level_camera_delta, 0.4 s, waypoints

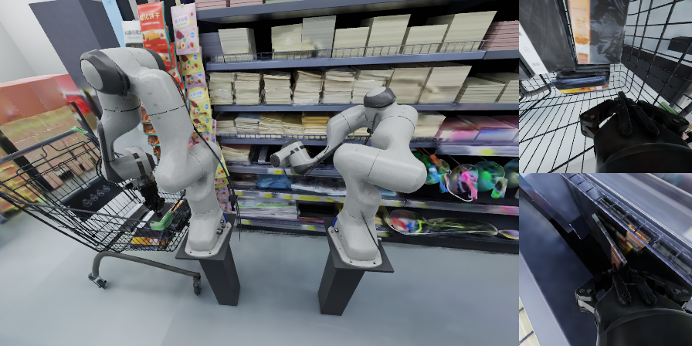R 253 621 1052, 60 33 73, -64 74 19, 20. L -543 690 638, 19 92 -35, 93 -28 -23, 1. Camera 689, -3 58 81, 100 6 0

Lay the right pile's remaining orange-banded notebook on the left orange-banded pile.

R498506502506504516506 L500499499499500500499
